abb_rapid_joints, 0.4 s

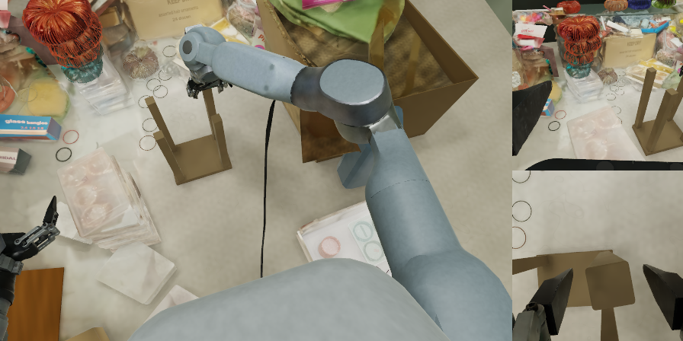R joints 20 83 -76 43 143 -41 45, 707 -47 285, 29 1 -96, 1 -100 -1, 63. L joints 100 -63 -74 -135 -40 34 25, 417 337 536, 94 -24 -26, -25 -97 1, 101. Camera 90 0 1186, 36 -11 -93, -30 -96 0
T_ROB_R: MoveAbsJ [19.7,83.4,-76.0,42.6,142.7,-40.7,45.3], vmax, fine, tool0;
T_ROB_R: g_MoveTo 62.5;
T_ROB_L: MoveAbsJ [100.3,-63.4,-74.1,-135.0,-39.9,34.4,25.0], vmax, fine, tool0;
T_ROB_L: g_MoveTo 101.4;

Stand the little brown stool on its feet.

T_ROB_R: MoveAbsJ [20.3,84.0,-78.6,41.8,143.7,-40.3,44.2], vmax, fine, tool0;
T_ROB_R: g_MoveTo 61.7;
